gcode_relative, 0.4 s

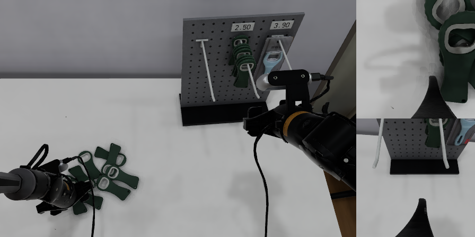R 330 -169 350, 68 6 -73, 8 -100 0, 68. L 251 303 32, 14 1 -99, 44 -90 5, 49. Camera 7 23 844, 53 -1 -84, -1 -100 1

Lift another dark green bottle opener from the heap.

T1 G91 G1 X0.0 Y0.0 Z0.0 A0.0 B0.0 C0.0 S68.4
T2 G91 G1 X-2.4 Y0.4 Z-8.2 A-0.4 B1.0 C-0.1 S48.8
